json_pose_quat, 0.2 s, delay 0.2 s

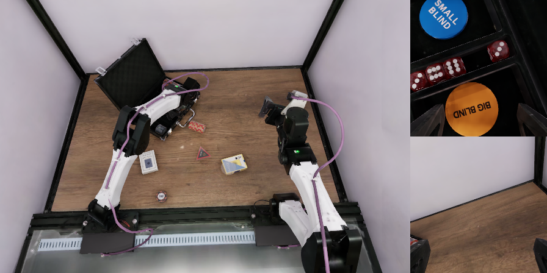R 331 -310 261, 97 -7 -25, -14 -95 -29, 89. L 491 89 26, 43 31 -85, 58 -81 0, 62. Camera -162 -44 923, 49 -1 -87, -4 -100 -1
{"right": {"position": [0.331, -0.310, 0.261], "rotation": [0.072, -0.778, 0.146, -0.607], "gripper": 0.089}, "left": {"position": [0.491, 0.089, 0.026], "rotation": [0.085, -0.915, -0.293, -0.265], "gripper": 0.062}}

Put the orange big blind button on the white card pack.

{"left": {"position": [0.491, 0.092, 0.020], "rotation": [0.086, -0.918, -0.286, -0.261], "gripper": 0.061}}
